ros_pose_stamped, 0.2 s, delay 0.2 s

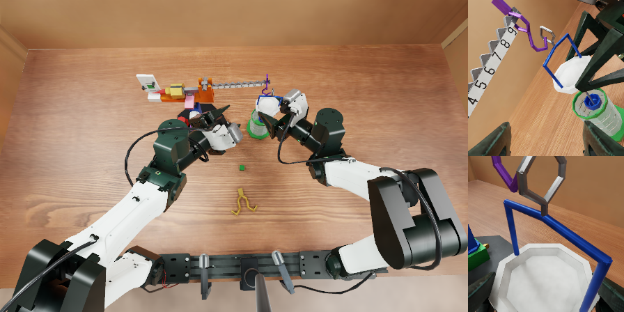R 415 -79 153, 72 66 -21, 66 -75 -4, 66. L 355 32 212, 69 -69 -23, -66 -47 -59, 51. Camera 61 25 785, 32 0 -95, -2 -100 -1
right_pose: {position: {x: 0.4147, y: -0.0789, z: 0.1527}, orientation: {x: -0.731, y: -0.264, z: -0.581, w: 0.240}}
right_gripper: {position: 0.0658}
left_pose: {position: {x: 0.3553, y: 0.0321, z: 0.2123}, orientation: {x: 0.593, y: -0.515, z: 0.617, w: 0.043}}
left_gripper: {position: 0.0514}

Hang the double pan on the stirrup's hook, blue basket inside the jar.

right_pose: {position: {x: 0.4141, y: -0.0734, z: 0.1538}, orientation: {x: -0.728, y: -0.271, z: -0.585, w: 0.231}}
right_gripper: {position: 0.0533}
left_pose: {position: {x: 0.3553, y: 0.0322, z: 0.2123}, orientation: {x: 0.594, y: -0.515, z: 0.617, w: 0.042}}
